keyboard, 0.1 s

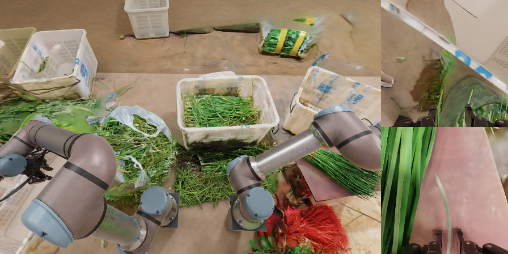R 942 1114 510, 0 100 0, 12 0 99, 20. L -662 869 306, 17 98 5, -31 0 95, 40. Camera 1438, -1 84 54, 100 1 0

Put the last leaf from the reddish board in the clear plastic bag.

R> f1 x1
